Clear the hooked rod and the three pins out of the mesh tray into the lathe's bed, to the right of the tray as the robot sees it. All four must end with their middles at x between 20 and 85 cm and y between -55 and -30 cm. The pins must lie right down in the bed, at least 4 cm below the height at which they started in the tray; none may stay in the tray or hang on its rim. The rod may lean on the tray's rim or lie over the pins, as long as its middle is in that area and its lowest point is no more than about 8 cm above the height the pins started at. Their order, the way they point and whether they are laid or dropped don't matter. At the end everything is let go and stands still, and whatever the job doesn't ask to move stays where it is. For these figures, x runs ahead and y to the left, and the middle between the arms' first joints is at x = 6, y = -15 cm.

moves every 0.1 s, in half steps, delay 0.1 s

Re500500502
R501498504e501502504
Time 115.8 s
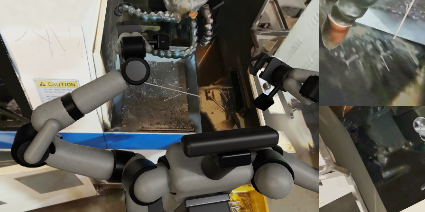C561 R590648372483564575410459515089e642674286 L488650384491584554511555417089e440638299

R502502509500500502500e502502509
R501502513498498502500e503502515
R504502517498498502500e504502519
R505502522498496502500e503502523
R503504523498496502500e504502528
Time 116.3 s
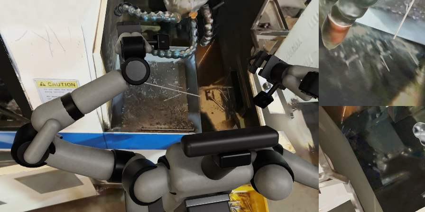C561 R590650374480567572410458514089e643674289 L488650384491584554511555417089e440638299

R501504525498496502500e504502529
R498504526496494501500e505500534
R494508527494492501500e504498538
R490506528496490501500e503498542
R485506530496488501500e503496544
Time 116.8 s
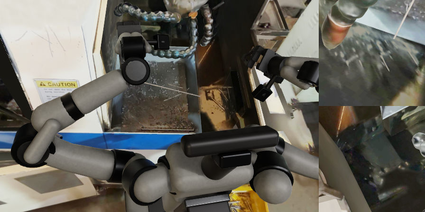C561 R589654381473571565411456511089e644674298 L488650384491584554511555417089e440638299

R481506529494488499500e502494546
R476506525495488497500e502490548
R471504522497486497500e500488545
R467506519495482497500e498486547
R464506517495482497500e497484549
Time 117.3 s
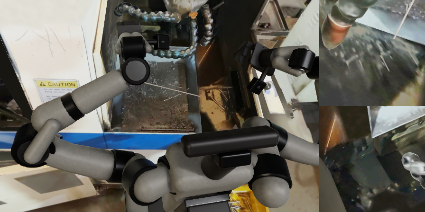C561 R582659387466577554410457503089e644672309 L488650384491584554511555417089e440638299

R462504514495482495500e496482548
R457504509495480493500e496478548
R454504504496480491500e494474546
R453504498498480489500e492472543
R455504492498478489500e491472539
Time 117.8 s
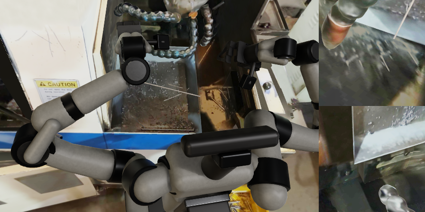C561 R571664389461583540408461491089e643667320 L488650384491584554511555417089e440638299

R456506488496478489500e491470539
R458506487497478487500e490470537
R461506483499478485500e488468534
R463506482499480485500e490468528
R468508479499480485500e490470525
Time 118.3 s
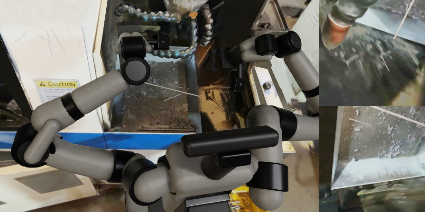C561 R560669384464589526408470474089e641660329 L488650384491584554511555417089e440638299

R471508475501480488500e491472521
R475508476501482488500e492472519
R477508474501484488500e490472516
R481506475501486488500e491474514
R484506478503486488500e491476512
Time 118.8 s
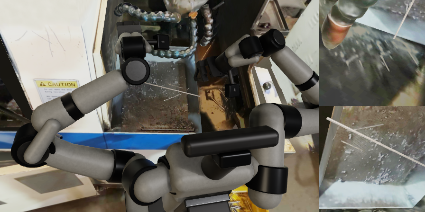C561 R553673377470594517410479461089e639653334 L488650384491584554511555417089e440638299

R488506481502488490500e492480510
R491504484502490492500e494482509
R494504489502492492500e494486507
R495502493503494495500e495490505
R496498499505496497500e497494503
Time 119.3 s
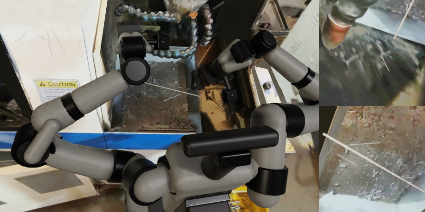C561 R551676371477596513413485453089e638649335 L488650384491584554511555417089e440638299

R496496499e498496502
R498496502
R498496502
R498496502
R497496503
hold
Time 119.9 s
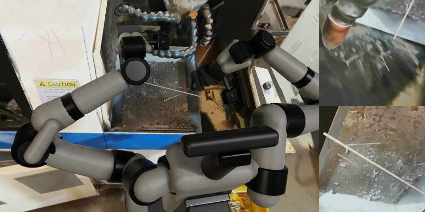C561 R551676371477596514413487452089e637648336 L488650384491584554511555417089e440638299

hold
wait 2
R489510502505494497491
R479520504511488494491
R466530505518482492486e474512527
R457534507523478489491e466508532
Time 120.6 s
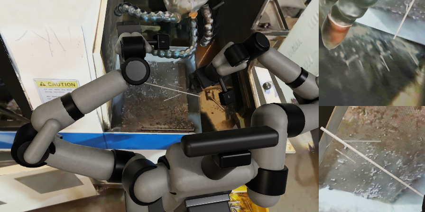C561 R549678372479596517415490448081e635651338 L488650384491584554511555417089e440638299

R451532508525476487487
R450532512527476488492
R451538516527476488487
R451538518525476489491
R449538519525478489486
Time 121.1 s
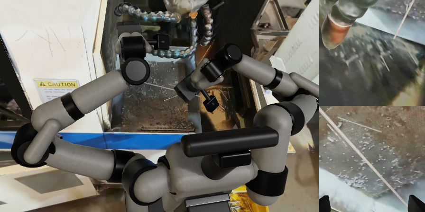C561 R537689373485593535429514431059e625655346 L488650384491584554511555417089e440638299

R448538521525478487491e448510530
R448538523525476487487e445510529
R447536525525474487491
R445538527523474487495
R443540528521476486500
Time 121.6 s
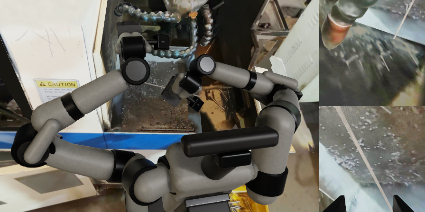C561 R524700380486583554451542424036e611660354 L488650384491584554511555417089e440638299

R465524519514488493500e464500513
R466526517512488492500e467496511
R463526529517482489500
R465522527512486490500
R466522513506488493500e466510505
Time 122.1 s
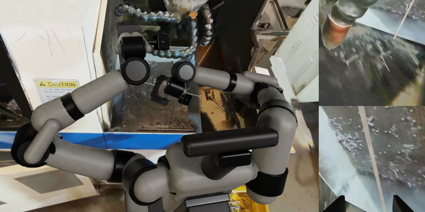C561 R514706388485574566467559426036e599664357 L488650384491584554511555417089e440638299

R472522516508488493500e470506506
R478520518508490493500
R481514514505492495500
R484514509501496496500
R489514506499498496500e489492504
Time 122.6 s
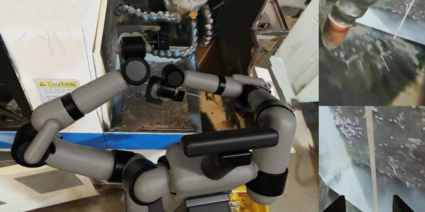C561 R508710391482570570478566428036e592668358 L488650384491584554511555417089e440638299

R490510508501496496500e493482505
R492508510503496497500
R491506512504498499500
R490510508502498498500e491482504
R493514503e496466507
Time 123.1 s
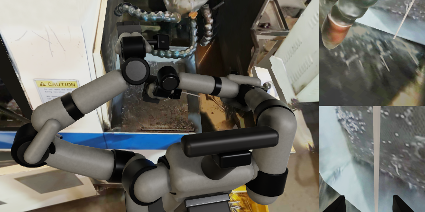C561 R505712394482568571482569430036e589667358 L488650384491584554511555417089e440638299

R499504506
R502494511
R503502503
R502502502
R503502505
hold
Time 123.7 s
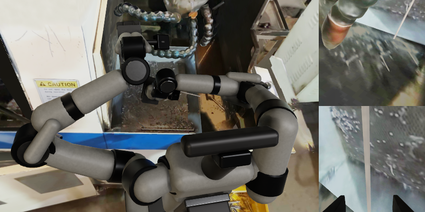C561 R504713393482568571484569429036e589664359 L488650384491584554511555417089e440638299

hold
hold
hold
R498506508500498498500
R497512514
R494520519500494498500e497462505
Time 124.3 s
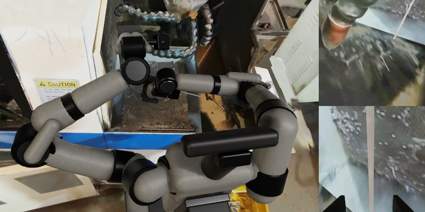C561 R504713396482568571483569430036e589663359 L488650384491584554511555417089e440638299

R489526520500492500500e494444507
R494512527502496498492
R497506530504500499492
R496508509500498498478e489466504
R495504497500498500483e489458504
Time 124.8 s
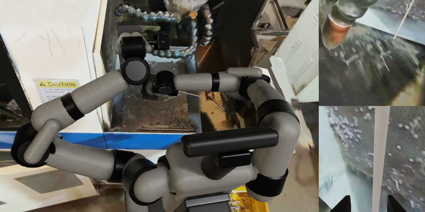C561 R504719401481569570485569429023e588657360 L488650384491584554511555417089e440638299

R497494497502498500482
R498494500502500498491
R501492496
R501482496e498466500
R506472493e504454499
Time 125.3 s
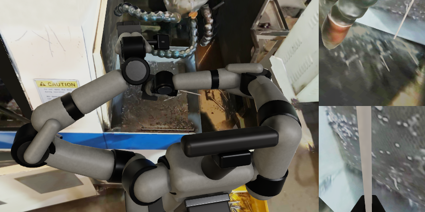C561 R503719400481569570486568428004e587651360 L488650384491584554511555417089e440638299

R505458497
R509470496
R510484494502502502496
R515494495
R511496496502502502496
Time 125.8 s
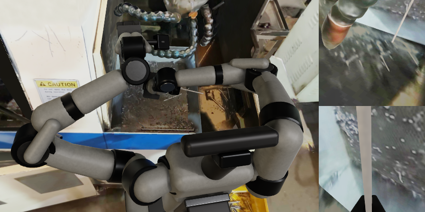C561 R505714399481569570485568429004e588645360 L488650384491584554511555417089e440638299

R503496495
R501498496
R499498496
R497498495
R497496495
R497496495
R499498496
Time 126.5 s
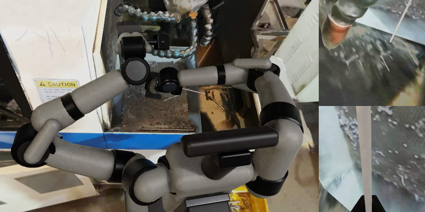C561 R506713399481568571484569429004e590645360 L488650384491584554511555417089e440638299

hold
hold
hold
R524498493499508504496
R550496486499514506496
R570496489498518508496
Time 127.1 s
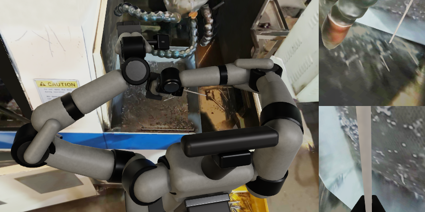C561 R509712398482568571481569430004e593645359 L488650384491584554511555417089e440638299

R576498488498520508496
R574498488498520508496
R574498488498518508496
R577498486498520508496
R581502485499522506496
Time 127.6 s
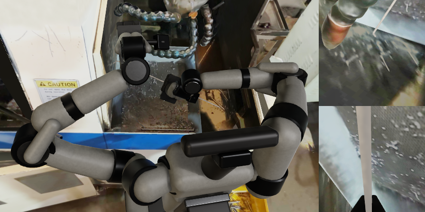C561 R526710394488567573464566434004e608642354 L488650384491584554511555417089e440638299

R549502490499512504496
R549502490499512506496
R560500487498518510496
R579500487498522508496
R556502496500514502496
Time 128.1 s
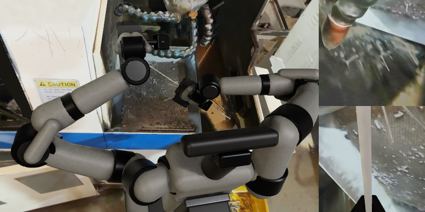C561 R541709391494567574450562439004e621639346 L488650384491584554511555417089e440638299

R552502495499514504496
R559498494498518510496
R577502492496522509496e541460445
R580506507497526512496e532460448
R573500520499528514496
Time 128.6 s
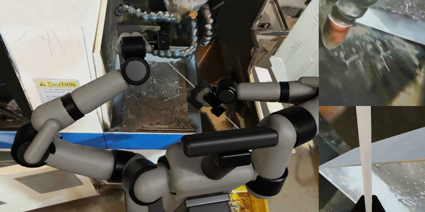C561 R557711388502570572436556447004e630634336 L488650384491584554511555417089e440638299

R549492527502522509496
R545508530496520507496
R546520543494524511496
R543518544496522509496
R544534532492522507496e494500507
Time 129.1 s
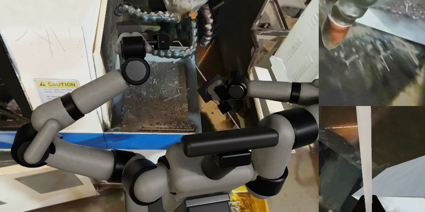C561 R569711397510570570421549462004e633631331 L488650384491584554511555417089e440638299

R542542532490522508496e493506513
R545542537491522504496
R533544536490520506496
R524558530487518505496
R527570524483518504496
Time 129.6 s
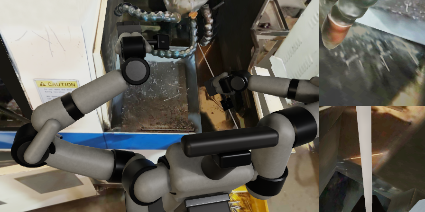C561 R580720405520576562413543476004e632634333 L488650384491584554511555417089e440638299

R513546513489510504496
R508544512491510502496
R510560510485514501496
R520574519484516500496
R513550505488510499496
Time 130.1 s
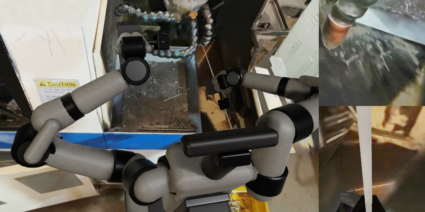C561 R585734410526583550409539483004e629642340 L488650384491584554511555417089e440638299

R506546501489508502496
R502548500487508501496
R507546508490510500496
R505544497490506500496
R501534496492504500496
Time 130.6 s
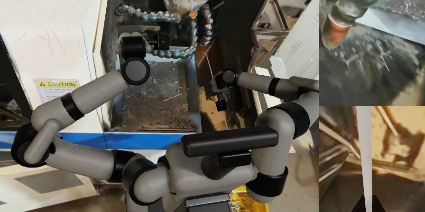C561 R587745411530587540408537488004e625649344 L488650384491584554511555417089e440638299

R502524500494504499496
R502520502494504499496
R502518502494504499496
R502518498496504499496
R503518497496504499496e498520502
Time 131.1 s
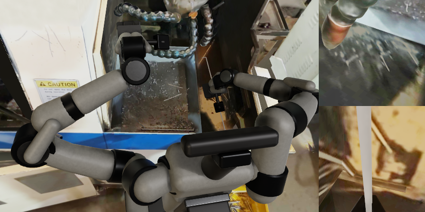C561 R587751411532588535408537489004e623653346 L488650384491584554511555417089e440638299

R504518499496504499496
R506518499
R505512497496500499524
R502504500498500500524
R502500502500500500519
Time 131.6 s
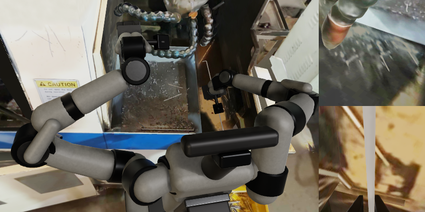C561 R588754411533589532408537490016e622656346 L488650384491584554511555417089e440638299

hold
hold
hold
hold
hold
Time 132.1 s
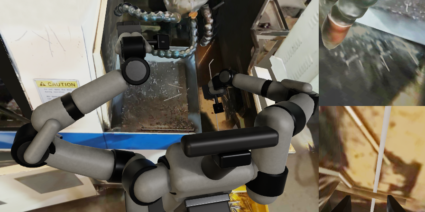C561 R588754411533589532408537491027e622655346 L488650384491584554511555417089e440638299

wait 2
R495478493499506506500
R493454486500514510500
R486424479503522515500
R486402481504526517500
R477396472504528517500
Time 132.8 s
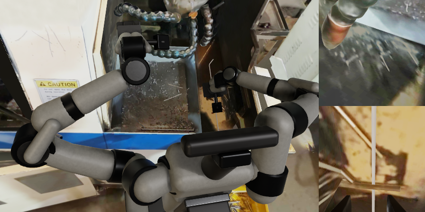C561 R585745406528592528404529500027e626650343 L488650384491584554511555417089e440638299

R474398470504532517500
R462404467502532519500
R458408468502532517500
R449418470502532517500
R439426472502530517500
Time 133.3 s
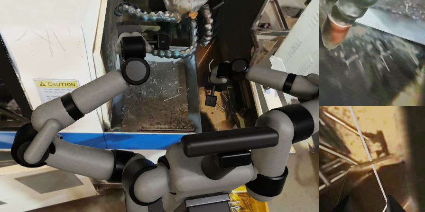C561 R575721398519596522405513528027e632638337 L488650384491584554511555417089e440638299

R438446476501530515500
R435460478499528514500
R449476483500518510500
R442488483500520510500
R434498481497528512500
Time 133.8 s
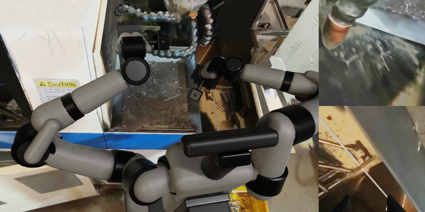C561 R561711394514597520414502551027e630636338 L488650384491584554511555417089e440638299

R445500482496518509500
R447518478496516509500
R447538480494528509500e460526534
R457532482494518507500e465514527
R462532498497516505500
